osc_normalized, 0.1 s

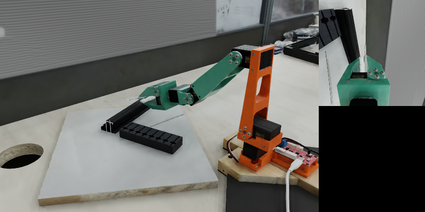R 207 -130 83, 80 -56 -23, 21 -10 97, 1. Camera 53 400 298, 22 -88 -42, -97 -23 -1

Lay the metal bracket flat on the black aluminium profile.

[0.005, -0.014, -0.013, -0.015, -0.037, -0.009, 1.00]
